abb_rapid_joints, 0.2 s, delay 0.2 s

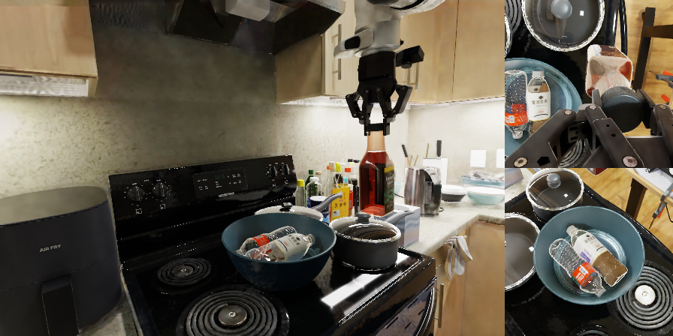R joints 6 -15 -12 -109 -6 95 -98, 479 -83 387, 0 -6 -100, -100 -6 0, 40. Camera 179 481 392, 81 -57 -14, -58 -81 -4
MoveAbsJ [5.7,-14.6,-12.3,-108.6,-5.6,95.2,-97.9], vmax, fine, tool0;
g_MoveTo 39.6;

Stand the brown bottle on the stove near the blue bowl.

MoveAbsJ [6.4,-13.0,-12.8,-124.9,-2.3,113.4,-100.6], vmax, fine, tool0;
g_MoveTo 0.0;
